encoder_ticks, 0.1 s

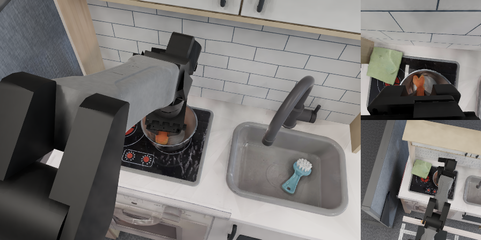R joints -6 112 77 -34 -12 -10, 397 -13 86, 35 17 -92, 14 -98 -13, 18. Camera 77 -130 648, 54 13 -83, 23 -97 0
1983,3325,2920,1657,1915,1929,18

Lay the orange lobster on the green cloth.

1972,3292,2917,1661,1909,1926,9
